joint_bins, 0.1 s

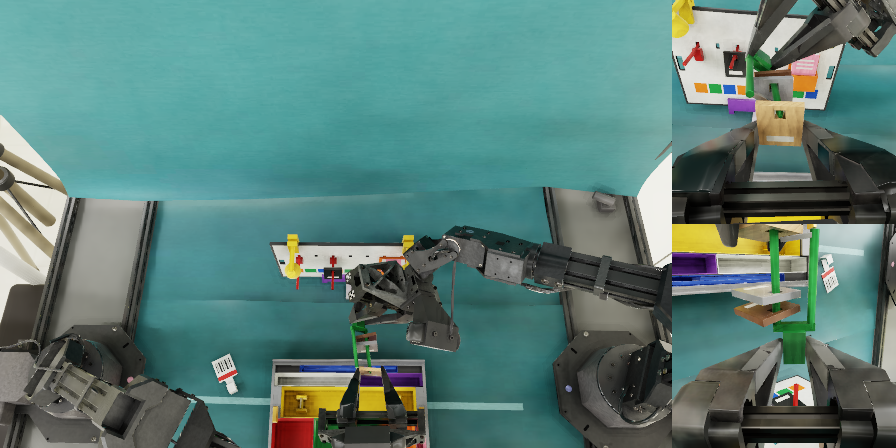R joints -23 2 19 42 50 -141, 78 -22 201, -30 57 -76, 1 80 60, 15. L joints -22 46 -27 72 106 -119, -3 -36 182, 98 -2 -20, 0 -100 8, 29. Camera -147 -4 1031, 42 3 -91, 2 -100 -2

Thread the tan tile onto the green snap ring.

128 128 128 128 128 128 0 127 129 127 128 128 128 77
